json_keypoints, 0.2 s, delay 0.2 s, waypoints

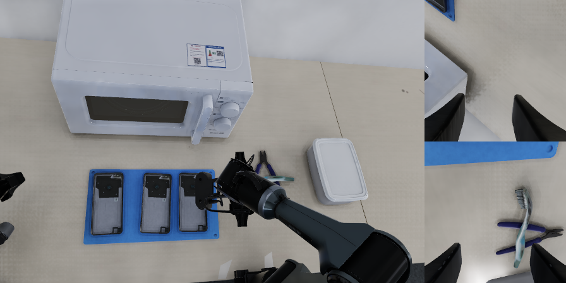R 216 -263 112, 17 -35 -92, 98 -3 19, 59. L 251 252 104, 60 -40 -69, -13 80 -58, 41. Camera -5 -10 867, 41 -22 -88, -8 -98 21
{"right": {"points": [195.9, -220.4, 222.5, 177.0, -261.4, 104.5, 254.7, -264.2, 119.6]}, "left": {"points": [178.2, 299.9, 186.4, 246.8, 276.0, 86.1, 254.8, 227.3, 121.6]}}

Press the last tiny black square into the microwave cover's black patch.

{"done": true}
